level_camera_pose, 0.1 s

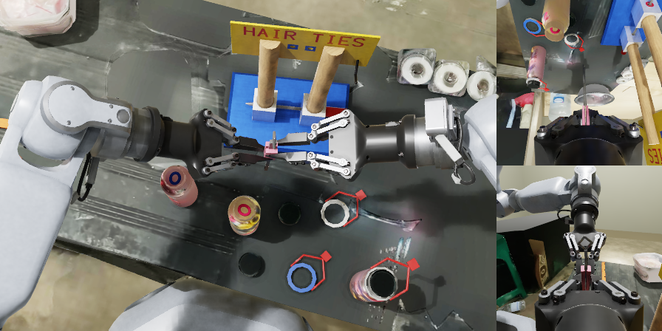R 34 803 204, -95 33 2, 2 0 100, 14. L 25 831 204, 85 53 -1, 1 0 100, 11. Camera 1134, 0 98 22, 100 0 0
R509701301405533502502500600014 L506708301585553499501500600011

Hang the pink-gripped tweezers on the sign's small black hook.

R509701301405533502502500600000 L506708301585553499501500600030
